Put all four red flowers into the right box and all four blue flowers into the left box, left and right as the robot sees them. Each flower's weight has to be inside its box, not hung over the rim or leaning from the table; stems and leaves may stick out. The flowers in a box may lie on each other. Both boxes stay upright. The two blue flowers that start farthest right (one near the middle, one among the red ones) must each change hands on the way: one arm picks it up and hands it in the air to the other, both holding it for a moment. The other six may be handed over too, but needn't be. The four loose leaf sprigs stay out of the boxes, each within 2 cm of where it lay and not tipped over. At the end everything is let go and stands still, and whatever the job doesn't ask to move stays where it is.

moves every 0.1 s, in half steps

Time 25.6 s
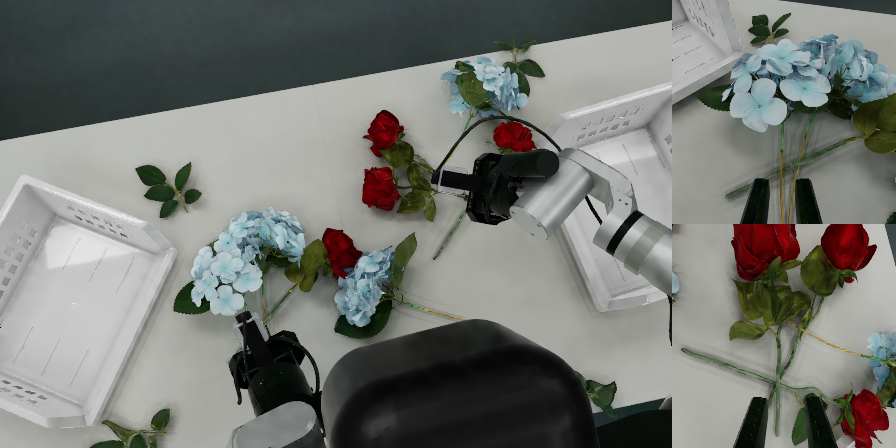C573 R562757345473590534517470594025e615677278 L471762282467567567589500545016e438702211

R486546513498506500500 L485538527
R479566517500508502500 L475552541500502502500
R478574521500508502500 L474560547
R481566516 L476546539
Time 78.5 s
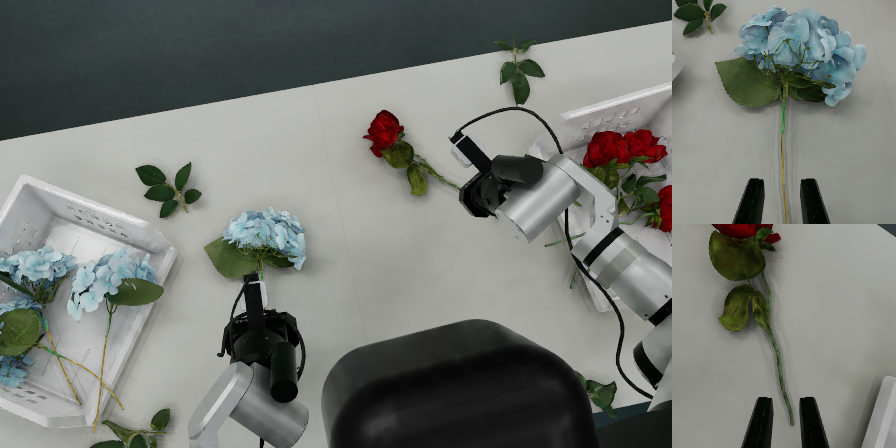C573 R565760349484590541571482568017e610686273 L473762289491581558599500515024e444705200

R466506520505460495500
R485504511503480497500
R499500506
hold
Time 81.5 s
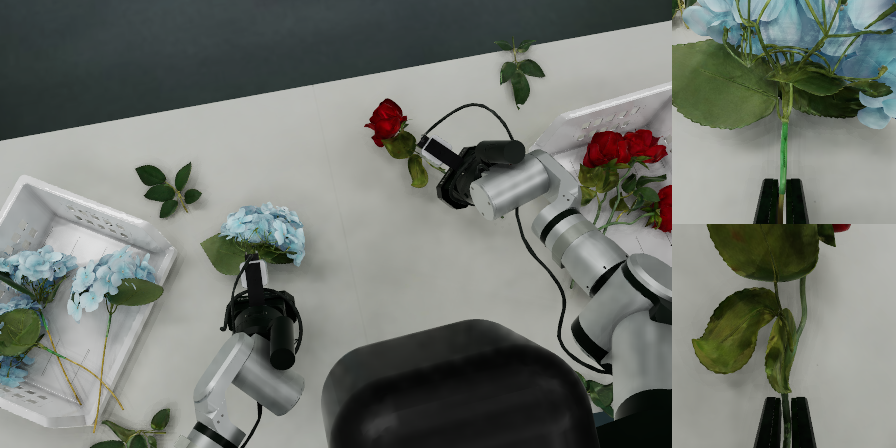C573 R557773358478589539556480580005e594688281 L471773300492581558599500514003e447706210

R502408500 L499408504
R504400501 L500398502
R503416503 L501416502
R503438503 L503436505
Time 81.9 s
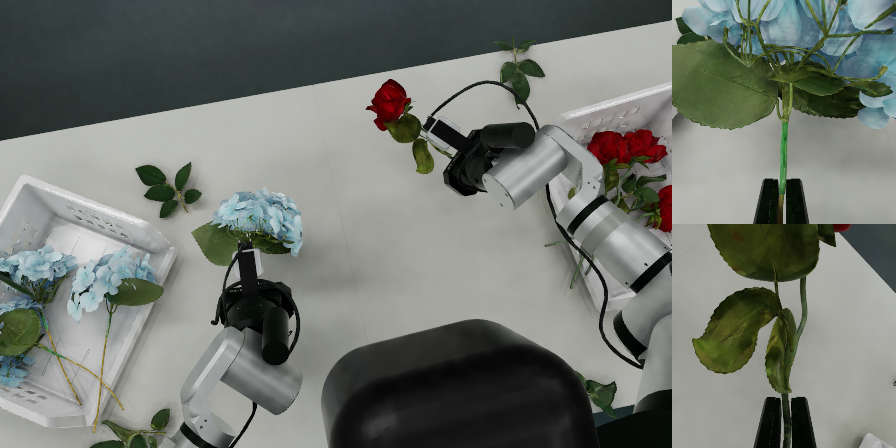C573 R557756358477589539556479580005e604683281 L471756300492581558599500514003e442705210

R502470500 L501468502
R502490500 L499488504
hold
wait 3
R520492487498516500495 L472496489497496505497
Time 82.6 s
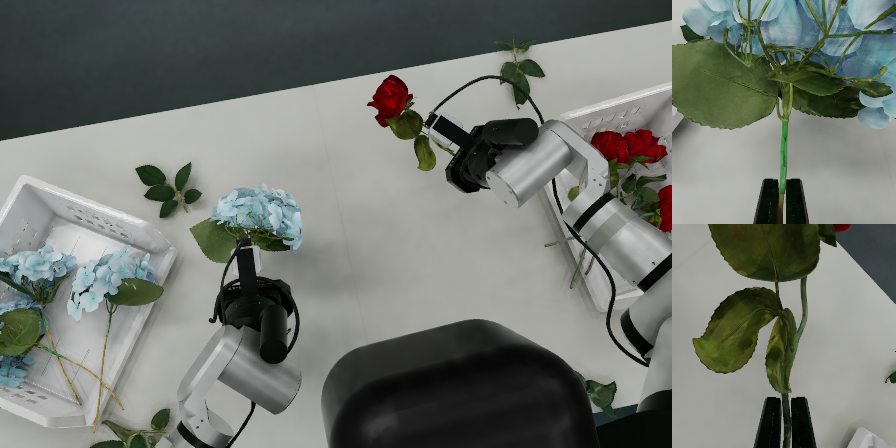C573 R558753357478589539558479579005e606681281 L470753300491581558599501515003e441704210

R539484475496534499495 L444494477494492509497
R566474461493550494495 L409492462492488515497
R579468450491564494495 L386490452491486518497
R586470446493570494495 L376490445489484520497
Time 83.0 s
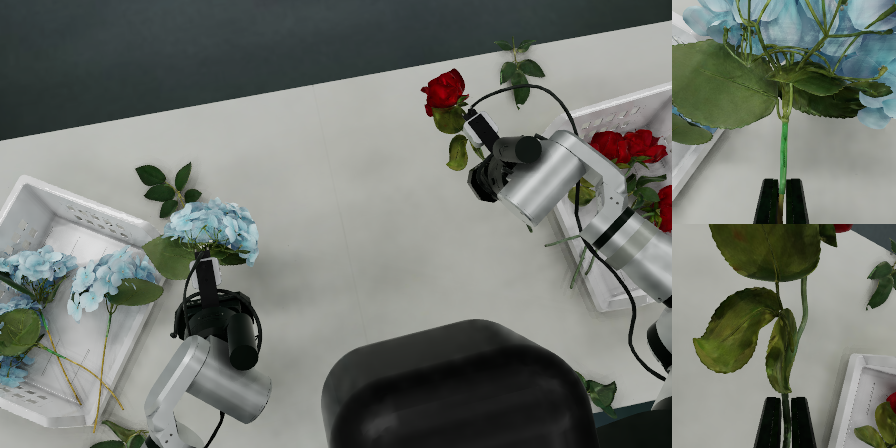C573 R572748349498592539585481550005e613681276 L451751292477582552597512523003e434700205

R587476444493570494495 L376488445489484520497
R587484444491570494495 L374488445488484522497
R587490444491570494495 L374488445488484522497
R587496444491572494495 L374488445489484520497
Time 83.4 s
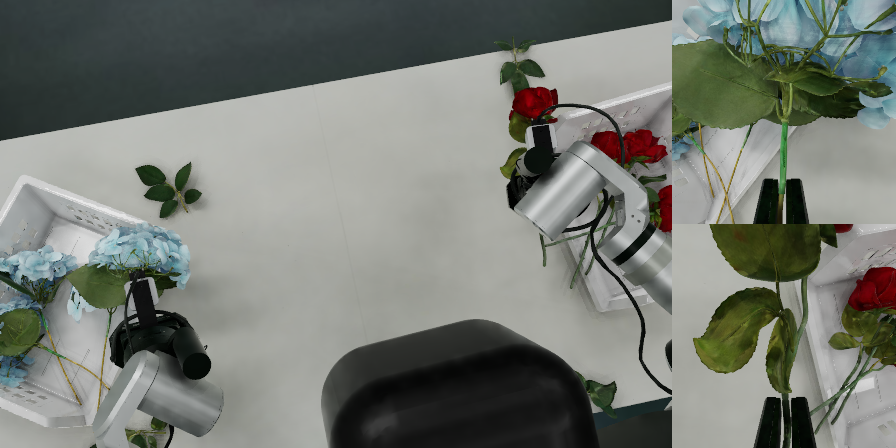C573 R590745337520594528598479501005e618681271 L425749281460582542590528532003e425693198

R587498444492572492495 L374486445489484520497e472468466
R585500443493572494495 L372488444486482521497e477470469
R585502441493572494495 L372492444486482521497
R588504440491574494495 L377510456489484520497
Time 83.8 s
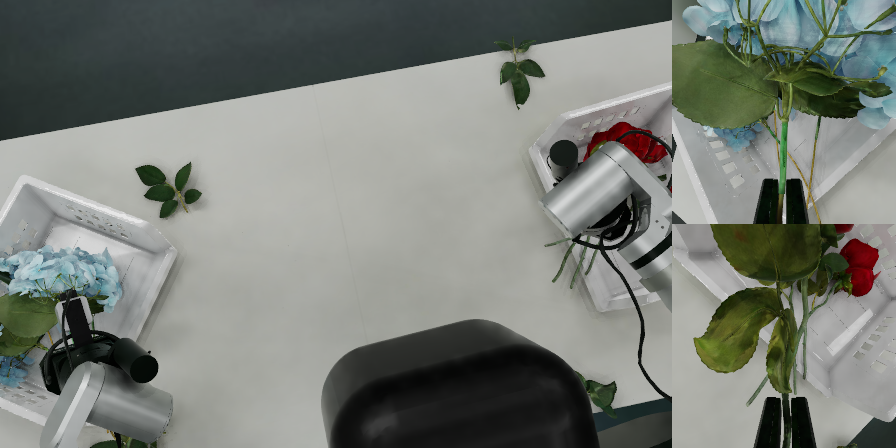C573 R608744325535593508583473452005e621682267 L399747271444577529581544539003e419687193

R585506441489574495495e522478493 L383528464491486518497
R584524445491570496495e522476495 L425554487493492511497
R593536452492566492495 L466570510
R566570469493542496495 L497568514
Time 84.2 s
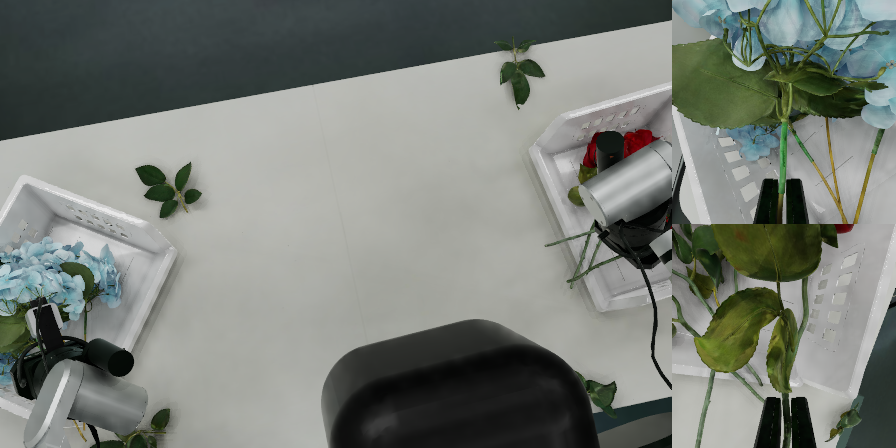C573 R625750314537592485551467421005e623680266 L386757270438574524576550541003e420688195

R541594492496520499495 L501556504
R518594503498506501495 L502532499500498498519
R511580505e466518520 L504512499500498498519
R503562505e471514517 L502504500500500500513
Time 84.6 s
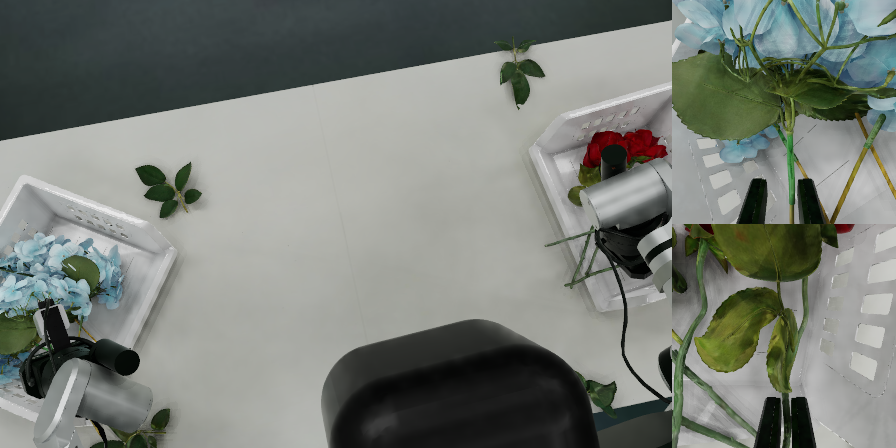C573 R630768314536592482546466418005e617685268 L386762270438575524576550541020e422690197

R500550502
R496528501500500500517 L502504499
R496510501500500500517 L502502499
R499500504502498500513 L502502499
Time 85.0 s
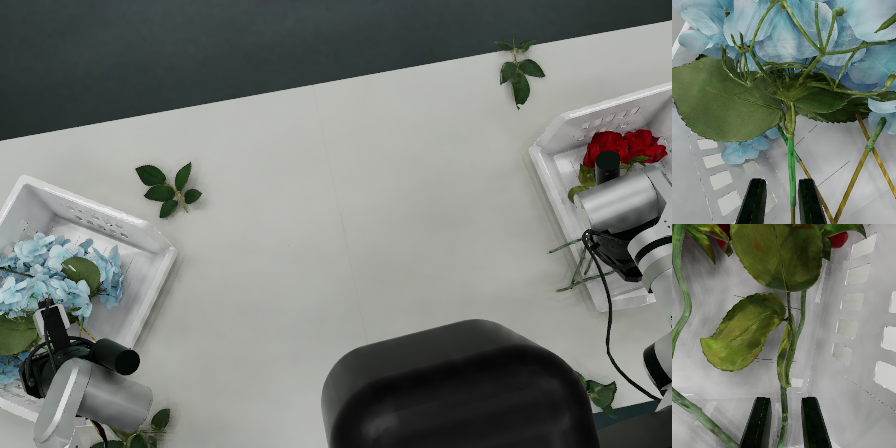C573 R630772314536592481546466418020e614686269 L386762270438575524576550541021e422690197

R497500503 L502504499
L502504499
L502502499
L502502499
L502504499
L502504499
L502504499
L502504499
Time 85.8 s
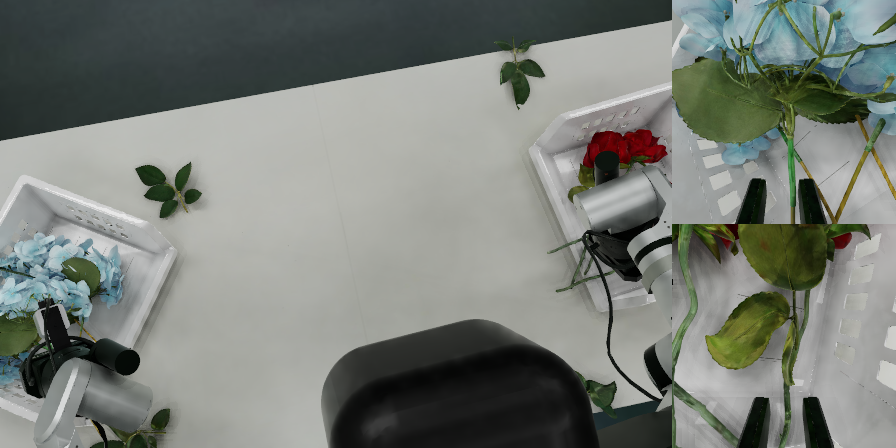C573 R630772315535592482547466418021e614686269 L386762270438575524576550541021e422690197

L502502499
hold
hold
hold
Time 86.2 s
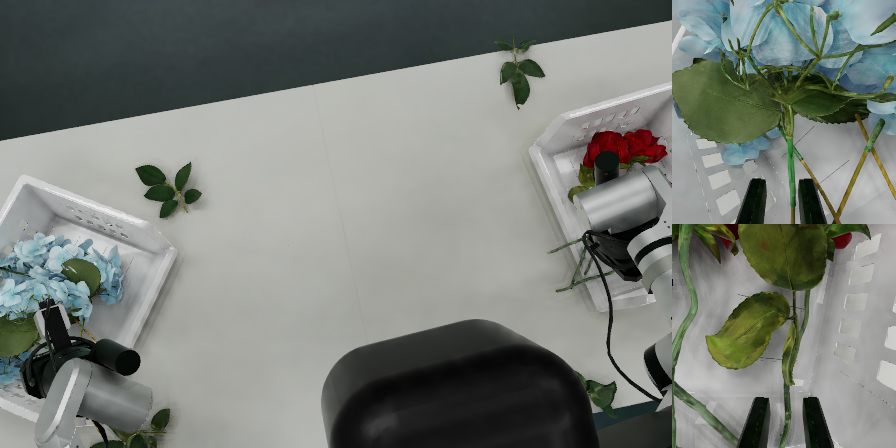C573 R630772315535592482547466418021e614686269 L386762270438575524576550541021e422690197

R495476503 L512480495
R488450507 L523458489
R485416511 L525422490
R485394509 L525400492
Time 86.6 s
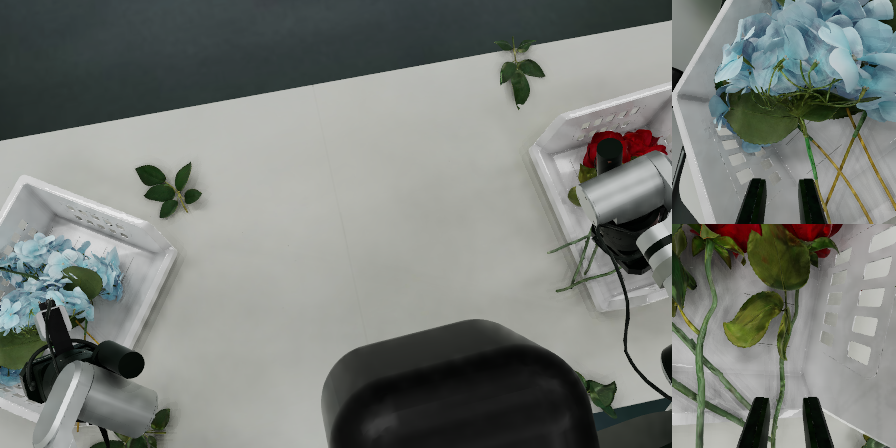C573 R627760316535592482546466418021e619682269 L391751268438575523576550541021e420687194

R489386510 L522390495
R489388510 L523394491
R490414508e530444514 L516416494
R492436506e525444517 L511438497
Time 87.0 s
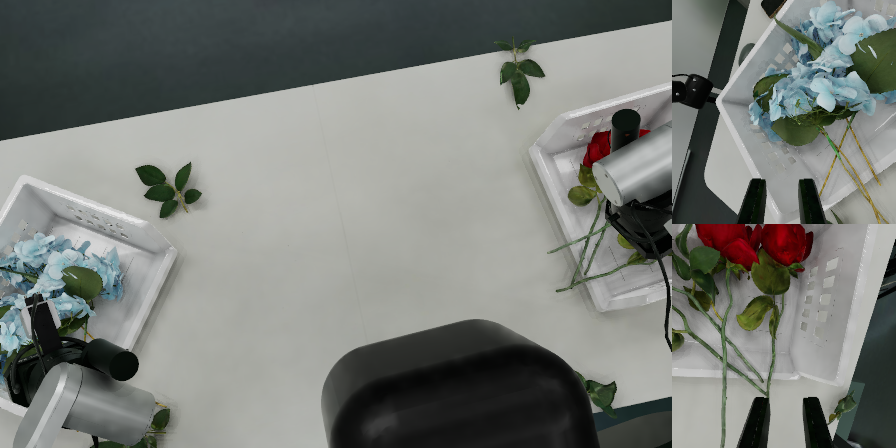C573 R625741317535592482546466418021e625674269 L395733267438575523576550542021e415682192

R501464504 L505468497
R501488502 L500488500
hold
hold
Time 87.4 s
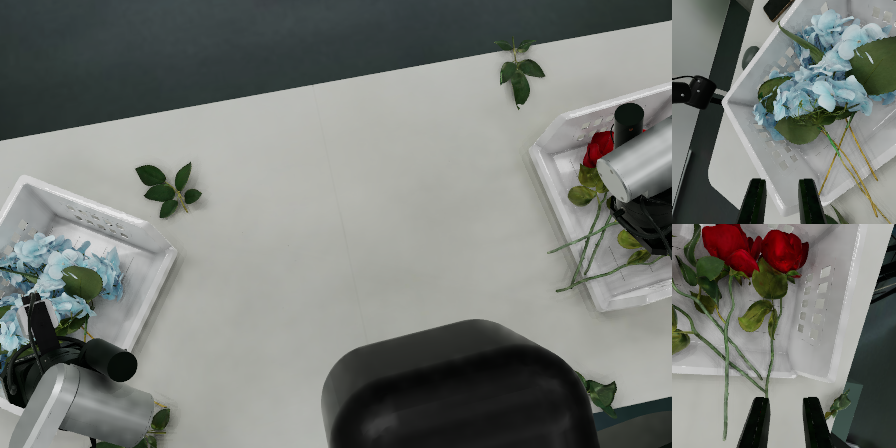C573 R625738317536592483547466418021e627670270 L396730267438575524576550541021e415681192

hold
hold
hold
hold
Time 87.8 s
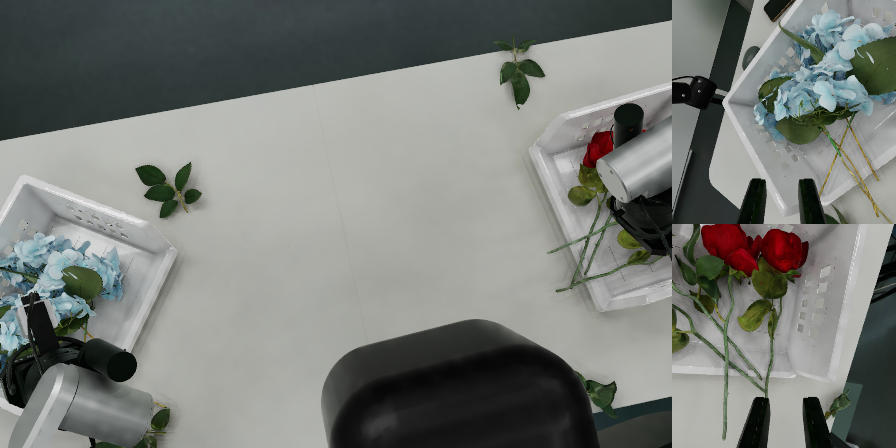C573 R625738317536592482547466418021e627670270 L395730267438575524576550541021e415681192

hold
hold
hold
hold
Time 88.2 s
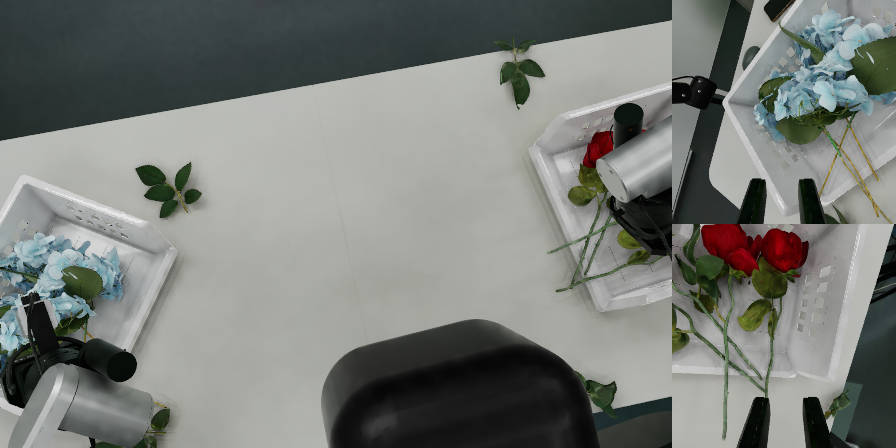C573 R625738317536592482547466418021e627670270 L395730267438575524576550541021e415681192

hold
hold
hold
hold
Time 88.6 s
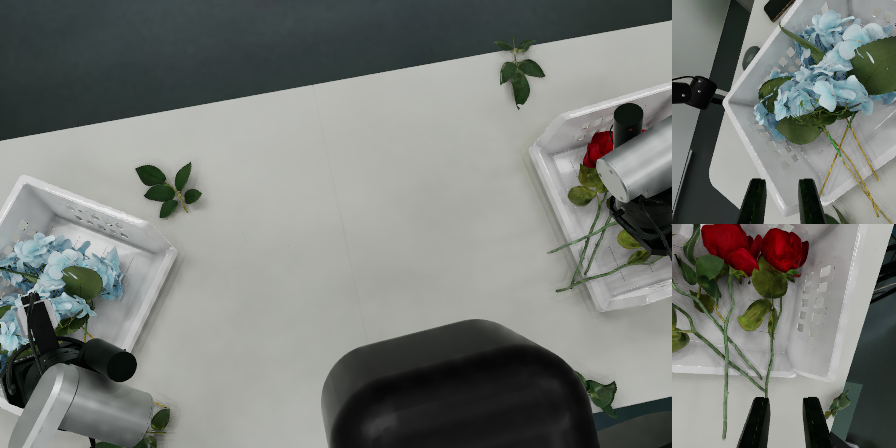C573 R625738317536592482547466418021e627670270 L395730267438575524576550541021e415681192

done
